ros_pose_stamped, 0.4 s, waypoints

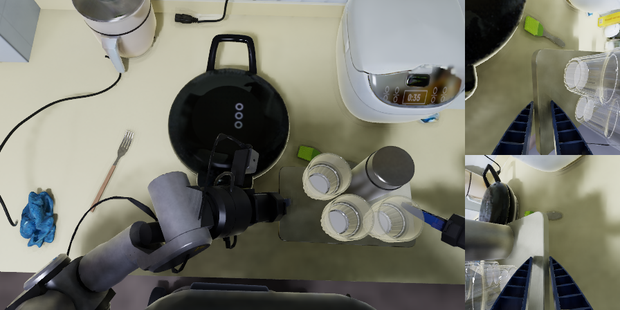R 257 -384 131, 52 59 -62, 0 -72 -69, 24. L 263 -117 123, 20 -67 -71, -1 -73 69, 24. Camera 159 -8 842, 28 0 -96, 2 -100 1
right_pose: {position: {x: 0.2565, y: -0.3845, z: 0.1314}, orientation: {x: -0.893, y: 0.103, z: -0.250, w: 0.359}}
right_gripper: {position: 0.0237}
left_pose: {position: {x: 0.2629, y: -0.1166, z: 0.1230}, orientation: {x: 0.925, y: 0.031, z: 0.096, w: 0.368}}
left_gripper: {position: 0.0239}

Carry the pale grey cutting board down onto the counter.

right_pose: {position: {x: 0.2219, y: -0.4434, z: 0.1017}, orientation: {x: -0.892, y: 0.108, z: -0.246, w: 0.363}}
right_gripper: {position: 0.0000}
left_pose: {position: {x: 0.2275, y: -0.1830, z: 0.0999}, orientation: {x: 0.919, y: 0.029, z: 0.094, w: 0.381}}
left_gripper: {position: 0.0000}
